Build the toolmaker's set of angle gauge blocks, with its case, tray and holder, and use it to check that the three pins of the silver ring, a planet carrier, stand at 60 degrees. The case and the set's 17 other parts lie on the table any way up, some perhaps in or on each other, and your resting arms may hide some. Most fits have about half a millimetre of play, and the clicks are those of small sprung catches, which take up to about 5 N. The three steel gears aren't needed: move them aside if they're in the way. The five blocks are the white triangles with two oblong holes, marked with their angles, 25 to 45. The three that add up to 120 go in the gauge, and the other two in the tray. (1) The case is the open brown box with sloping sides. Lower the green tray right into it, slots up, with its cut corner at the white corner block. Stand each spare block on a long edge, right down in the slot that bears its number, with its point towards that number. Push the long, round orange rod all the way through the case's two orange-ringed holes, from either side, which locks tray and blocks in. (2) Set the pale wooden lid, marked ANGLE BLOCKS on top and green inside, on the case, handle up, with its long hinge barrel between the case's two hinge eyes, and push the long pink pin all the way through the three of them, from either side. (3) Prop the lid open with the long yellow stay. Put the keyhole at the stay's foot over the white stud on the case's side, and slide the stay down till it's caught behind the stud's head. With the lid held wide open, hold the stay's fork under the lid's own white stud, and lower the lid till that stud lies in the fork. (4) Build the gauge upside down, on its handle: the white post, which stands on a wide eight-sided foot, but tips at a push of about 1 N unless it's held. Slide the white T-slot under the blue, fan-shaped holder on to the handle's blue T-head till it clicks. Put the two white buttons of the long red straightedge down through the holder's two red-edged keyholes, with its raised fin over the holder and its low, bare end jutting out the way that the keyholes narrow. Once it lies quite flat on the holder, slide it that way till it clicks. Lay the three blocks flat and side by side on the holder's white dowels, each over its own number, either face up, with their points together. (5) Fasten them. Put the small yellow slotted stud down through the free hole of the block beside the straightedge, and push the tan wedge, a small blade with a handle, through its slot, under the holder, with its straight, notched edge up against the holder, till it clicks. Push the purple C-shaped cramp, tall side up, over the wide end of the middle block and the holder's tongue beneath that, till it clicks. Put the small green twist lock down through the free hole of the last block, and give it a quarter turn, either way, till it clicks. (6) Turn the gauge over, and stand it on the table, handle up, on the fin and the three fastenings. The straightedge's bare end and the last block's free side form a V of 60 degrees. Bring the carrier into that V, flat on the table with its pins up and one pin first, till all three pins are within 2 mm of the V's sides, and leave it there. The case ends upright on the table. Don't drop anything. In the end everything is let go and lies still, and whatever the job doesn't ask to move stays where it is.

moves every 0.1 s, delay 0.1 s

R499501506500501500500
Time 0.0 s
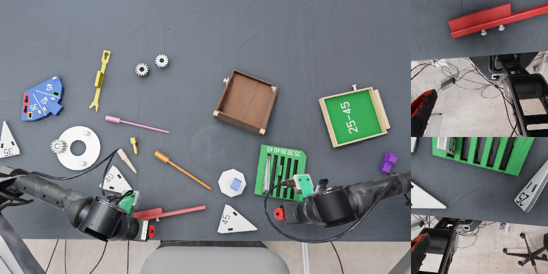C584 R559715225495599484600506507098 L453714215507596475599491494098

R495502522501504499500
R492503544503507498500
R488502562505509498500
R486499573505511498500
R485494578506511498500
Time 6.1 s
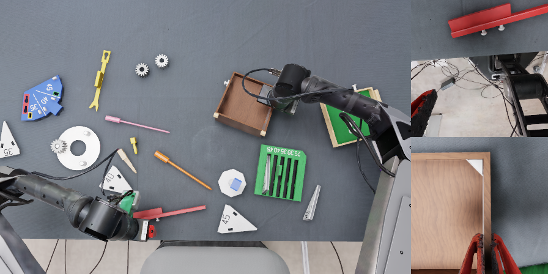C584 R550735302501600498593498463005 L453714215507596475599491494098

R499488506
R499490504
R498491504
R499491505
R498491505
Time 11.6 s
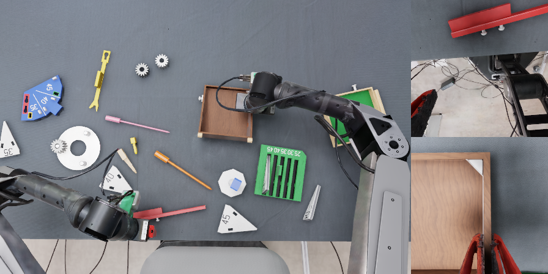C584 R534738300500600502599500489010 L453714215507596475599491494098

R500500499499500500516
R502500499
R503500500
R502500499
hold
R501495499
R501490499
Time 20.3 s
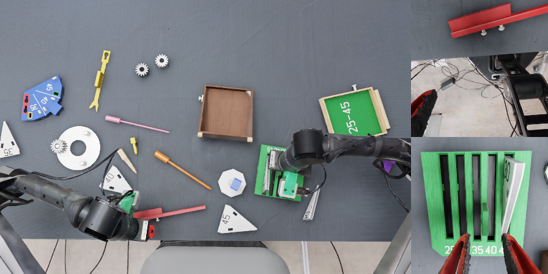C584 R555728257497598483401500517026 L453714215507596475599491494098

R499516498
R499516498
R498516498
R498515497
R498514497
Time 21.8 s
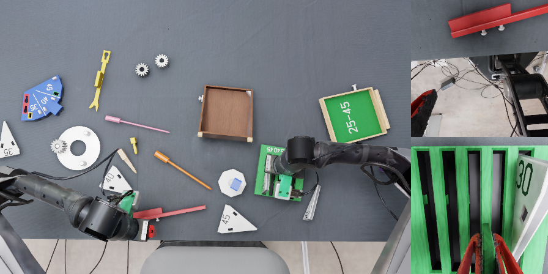C584 R554742255497599483401500516007 L453714215507596475599491494098

R500500500500500500494
R500500500500500500494
R500497500
R501494500
R501488500
R501484500
R500481503
R502481504
R501480503
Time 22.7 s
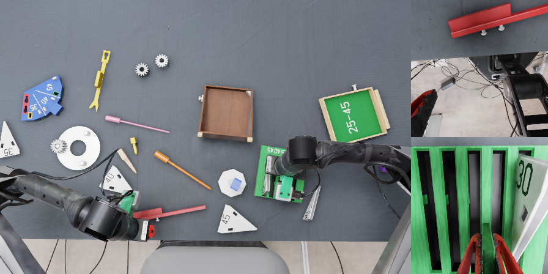C584 R554737254496598482401499516007 L453714215507596475599491494098

R501481503
R501486504
R501492504
R502496502
R501496501
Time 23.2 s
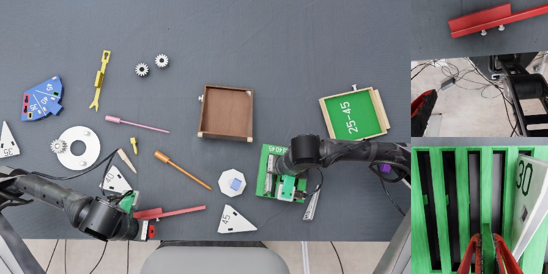C584 R554733255496598483401499516007 L453714215507596475599491494098

R501496501
R501496501
R501498501
hold
hold
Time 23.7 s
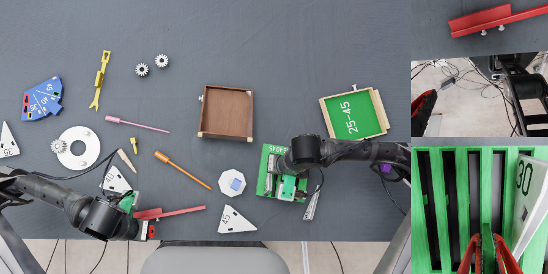C584 R554732255497599483401499516007 L453714215507596475599491494098

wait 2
R501495508
R504484529500500498494
R506466555500499498494
R504447573501499500494
R499433575503500504494
R496432564504500505494
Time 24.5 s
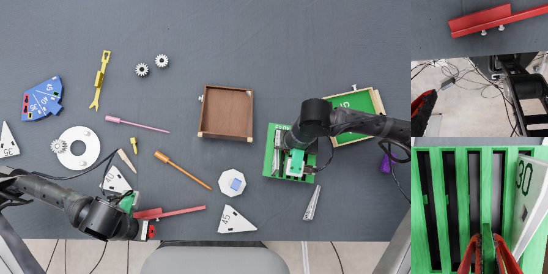C584 R557715276496598478401499515007 L453714215507596475599491494098

R496448543504500504494
R496473521503500502494
R498492508
R499499503
hold
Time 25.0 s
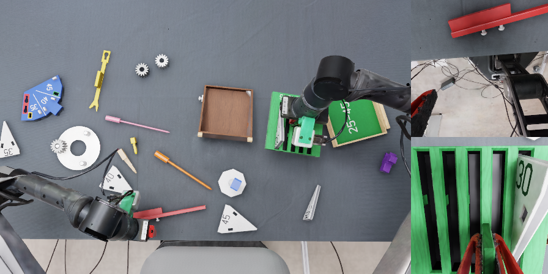C584 R557702286493598482401495515007 L453714215507596475599491494098

hold
hold
R495501505
R483505515500499501494
R466510526500498502494
R449516534501498503494
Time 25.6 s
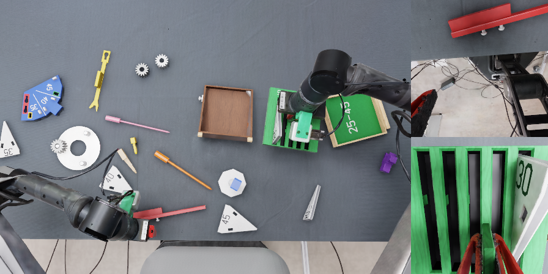C584 R553703292492598482401495515007 L453714215507596475599491494098

R434519535501497504494
R426521532501496504494
R424522525501496504494
R428520517501496504494
R440517509500496503494
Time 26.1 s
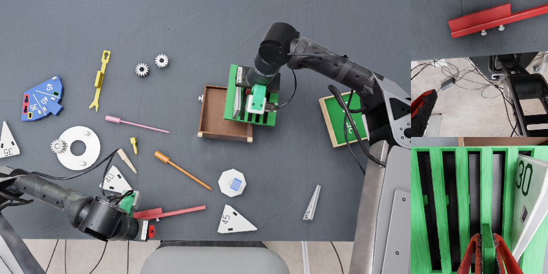C584 R524712309486598484402488513007 L453714215507596475599491494098

R460511503500497501494
R479506499
R492502499
R500501501
R501501502
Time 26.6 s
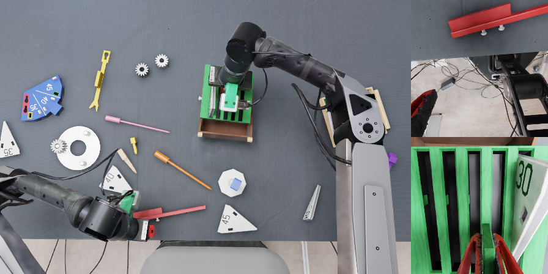C584 R514714309486598483401487510007 L453714215507596475599491494098

R501501502
hold
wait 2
R500504501
R500507501
R500508501
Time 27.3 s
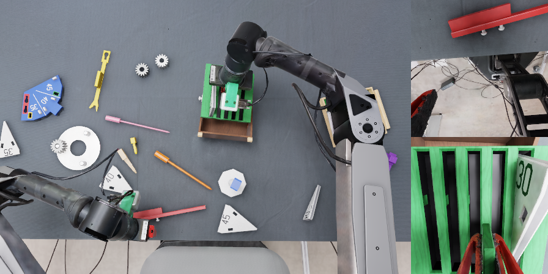C584 R514716310486598484401487511007 L453714215507596475599491494098

R500509500501500500494
R500508501
R500508500
R501506499
R503503498
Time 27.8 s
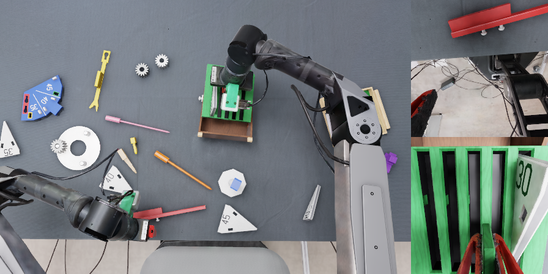C584 R515719310486598485401487511007 L453714215507596475599491494098

R504501499
R505500500
R502501500500501498494
R501503499499501496494
R499504499499500495494
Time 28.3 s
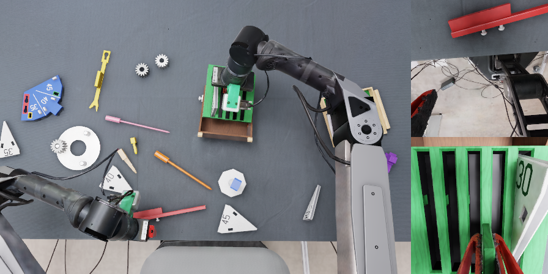C584 R515720311486598485401488511007 L453714215507596475599491494098

R499504499499500494494
R499504499500500494494
R499504498500500495494
R498504498499500495494
R499504499499500495494
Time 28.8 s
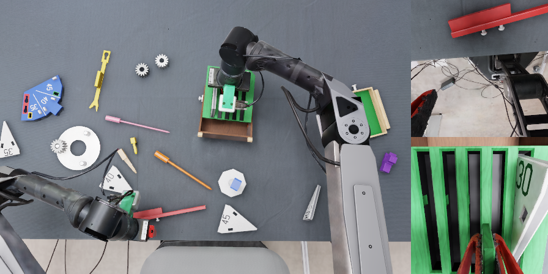C584 R515721311494599484401495511007 L453714215507596475599491494098

R499505499499500496494
R498506499
R498506499
R498506499
R499507498
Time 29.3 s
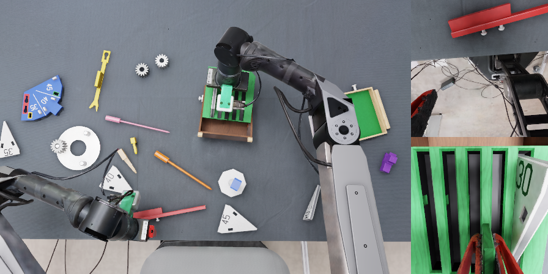C584 R515724311498599483401500512007 L453714215507596475599491494098

R499508499
R499508499
R499507499
R499506499
R500507498
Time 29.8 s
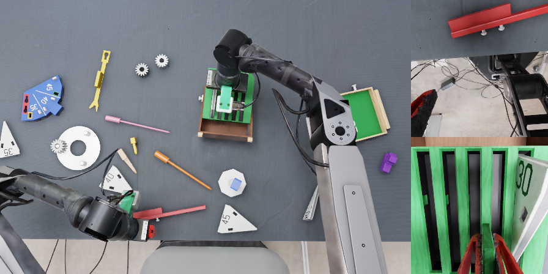C584 R515727311498599483401500512007 L453714215507596475599491494098

R500507498
R500506498
R500505499
R500506499
R500505499
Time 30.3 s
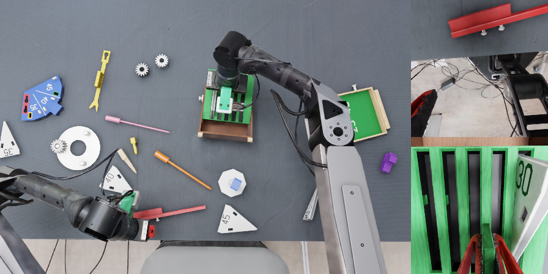C584 R515728311498599483401500512007 L453714215507596475599491494098

R500505499
R500504499
R500504499
R500504498
R500504499
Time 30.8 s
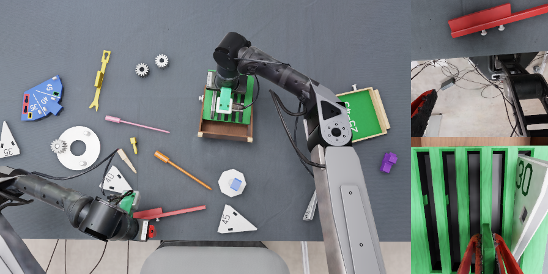C584 R514730311498599483401500512007 L453714215507596475599491494098

R500505499
R500504499
R500505499
R500505499
R500504499
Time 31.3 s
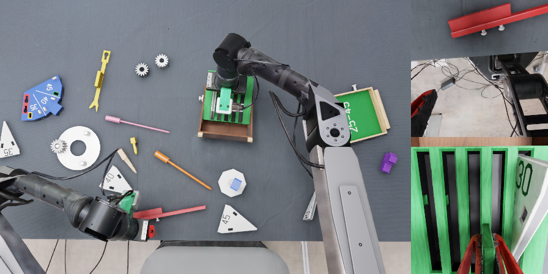C584 R514731311498599483401500512007 L453714215507596475599491494098

R500503499
R500502499
R500502499
R500502499
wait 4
R500500495
R500501490
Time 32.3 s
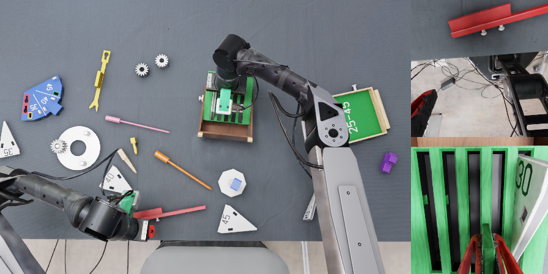C584 R514732311498599484401500512007 L453714215507596475599491494098

R500502487
R500502487
R500501489499500501494
R500500490
R500499494
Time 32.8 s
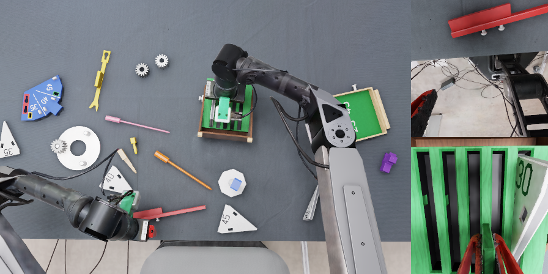C584 R514733305498598483401500512007 L453714215507596475599491494098

R500499494
R500499493
R500499493
R500500496
R500501498
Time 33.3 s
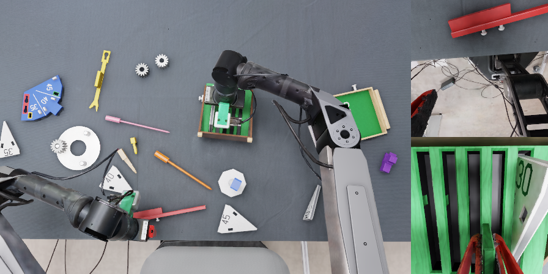C584 R513734301498598482401500512007 L453714215507596475599491494098

R500501499
R500501498
R500501499
R499502500
R499502501
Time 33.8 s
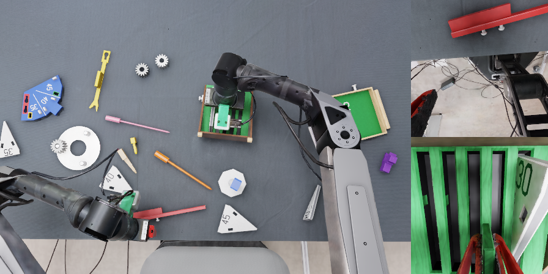C584 R513735301498598482401500512007 L453714215507596475599491494098

R500503501
R500503501
R500503500
R500503500
R500503500
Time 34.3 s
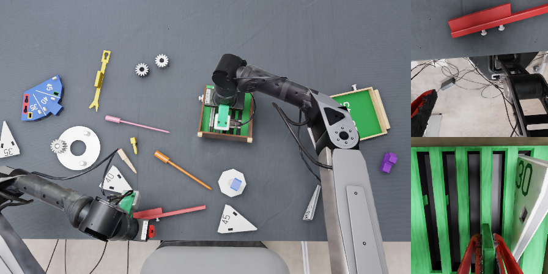C584 R513737301498598482401500512007 L453714215507596475599491494098

R500503500
R500502500
R500502500
R500502501
hold
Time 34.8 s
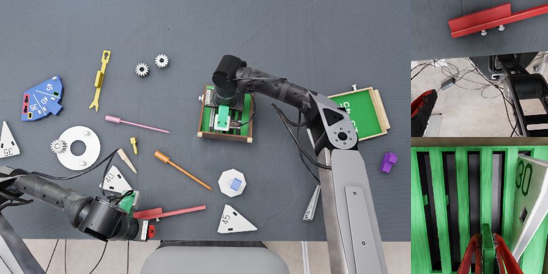C584 R513738301498598482401500512007 L453714215507596475599491494098

R500502500
hold
hold
R500501501
R500501501
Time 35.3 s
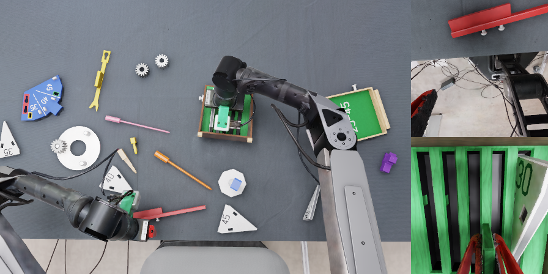C584 R513739301497598482401500512007 L453714215507596475599491494098

R499502500501500500494
R499502500
R500502500
hold
hold
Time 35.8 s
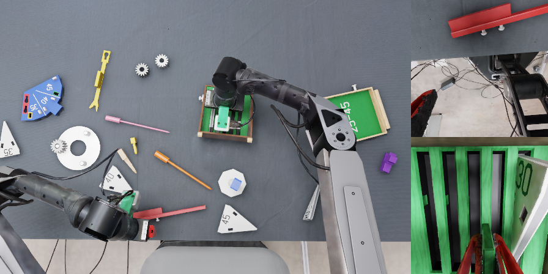C584 R513740301498598483401500512007 L453714215507596475599491494098

hold
hold
hold
R500500501501500499515
R500500501501500499515
R500500500500500500511
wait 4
R500495500
R501490501
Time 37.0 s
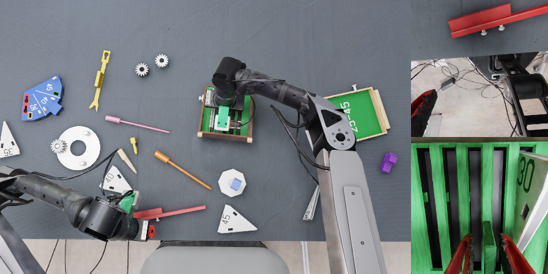C584 R513740301498599484401500512020 L453714215507596475599491494098

R501487503
R502488503
R502487503
R502485503
R502483504
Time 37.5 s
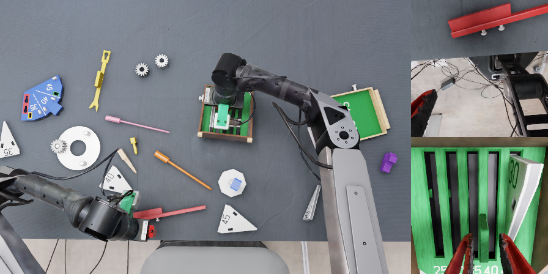C584 R513734302498599484401499511020 L453714215507596475599491494098

R502485504
R502491503
R501496501
hold
hold
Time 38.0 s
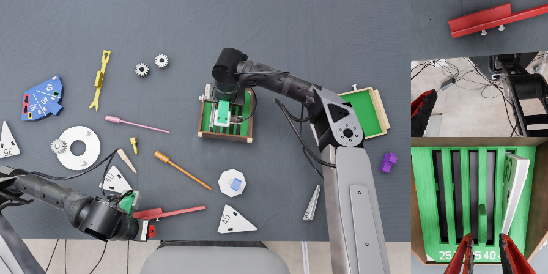C584 R513730303498599484401499512020 L453714215507596475599491494098

hold
R502499499500501500500
R504497499500504499500
R507493499500509498500
R509489498501512498500
R512486497501515498500
R515484496501517497500
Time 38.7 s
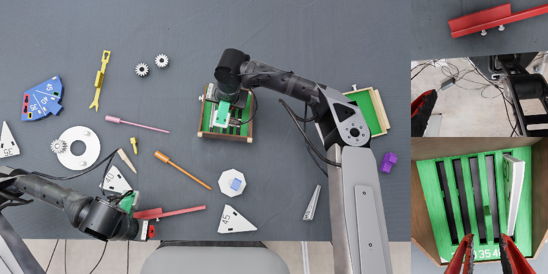C584 R515727301498599485404502529020 L453714215507596475599491494098

R518482495502519497500
R518481494502520497500
R520482494501520497500
R520482494502519497500
R518484493502518497500
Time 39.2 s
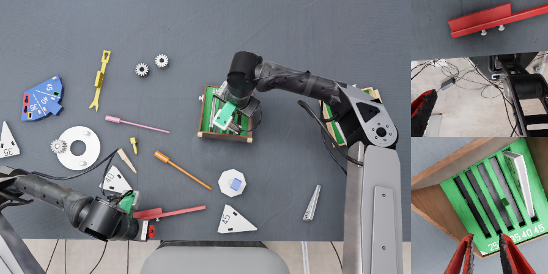C584 R523719297498599487421507561020 L453714215507596475599491494098

R517485492501516498500
R514488493501513498500
R512491496501510498500
R507494498501506499500
R504497499
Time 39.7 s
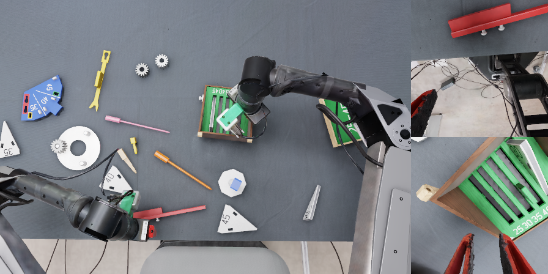C584 R528713294499599489436508577020 L453714215507596475599491494098

hold
hold
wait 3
R502502499500502500500
R504503498500504500500
R507505497500506499500
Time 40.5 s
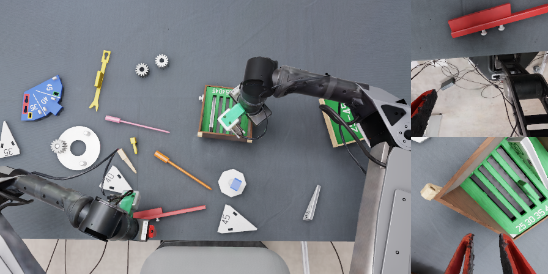C584 R529713293499599489439508579020 L453714215507596475599491494098

R509507495500508499500
R511509494500510499500
R514511493500512499500
R516512492500514498500
R517513490500515498500
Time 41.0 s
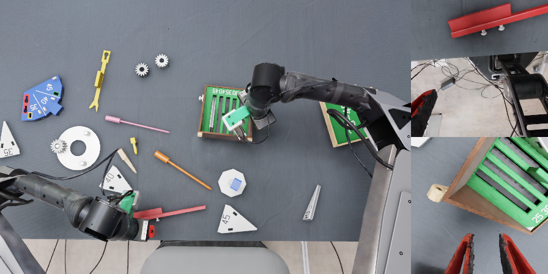C584 R534716290500599490456509589020 L453714215507596475599491494098

R518514489500516498500
R520514487500517498500
R521515486500519498500
R521515485500520498500
R522515483500521498500
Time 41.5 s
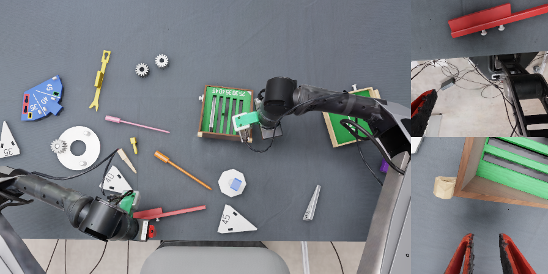C584 R543721284501600491488509599020 L453714215507596475599491494098

R523515481500522498500
R524515480500523498500
R524515479500523498500
R523514477500524498500
R523514476500525499500
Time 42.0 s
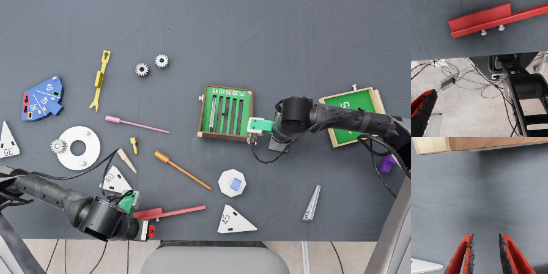C584 R553727275502600492531507595020 L453714215507596475599491494098

R523513475500524499500
R524512474500525498500
R523511473500525498500
R521509473500525498500
R520508472500525499500
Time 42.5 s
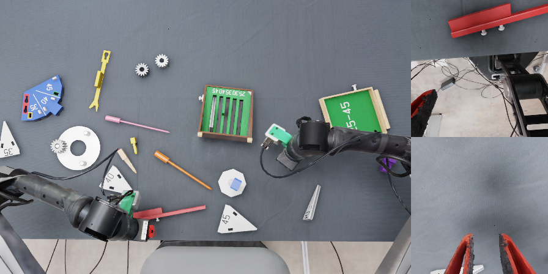C584 R562731263501600493570504571020 L453714215507596475599491494098

R519507472500525499500
R520506471500525499500
R518505472500524499500
R517504472500523499500
R515503473500523499500
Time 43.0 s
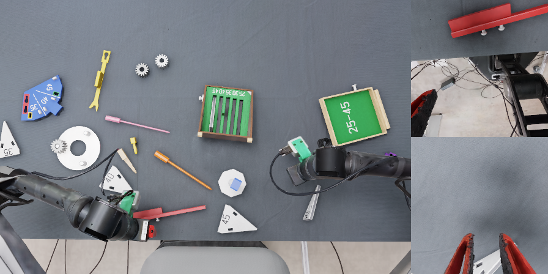C584 R570733250500600495594502533020 L453714215507596475599491494098

R514502473499522499500
R513500474499521499500
R512499475500521500500
R511499476500519500500
R510499477500518499500
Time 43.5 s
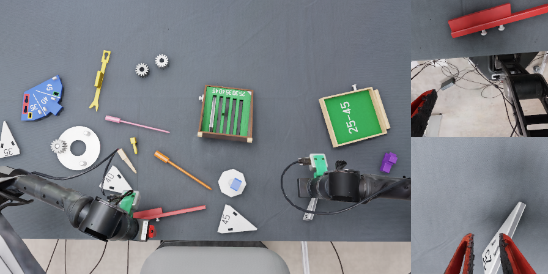C584 R575732239499600495600501494020 L453714215507596475599491494098

R508498479500517499500
R507498481499515500500
R507498483499514500500
R507498485500513500500
R505498486500511500500
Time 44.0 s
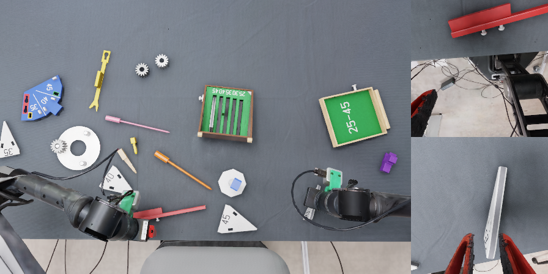C584 R577731231499600496594500467020 L453714215507596475599491494098

R504498488500509500500
R503499491500507500500
R502499493499505500500
R501500495
R500500498
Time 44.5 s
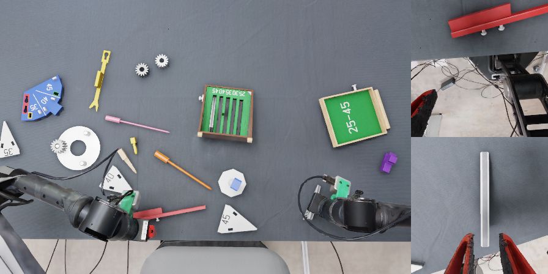C584 R579730227499600496590500457020 L453714215507596475599491494098

hold
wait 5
R499507499500500500508
R499513499500500500508
R499516498
R498517498
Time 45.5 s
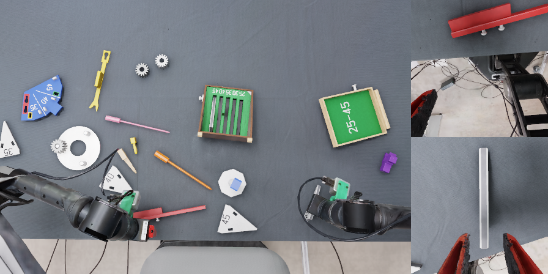C584 R579733226498600496590500456028 L453714215507596475599491494098

R498517498
R498512499
R499511499
R499512500
R500514500
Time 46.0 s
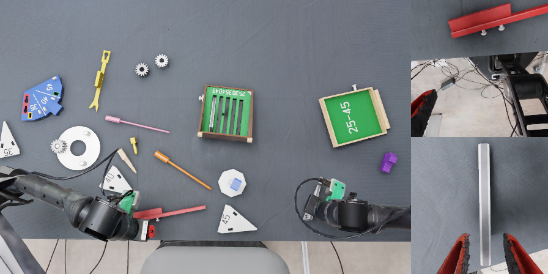C584 R578738226498600496590500456028 L453714215507596475599491494098

R499514500
R499511500
R499508500
R499506500
R500506501
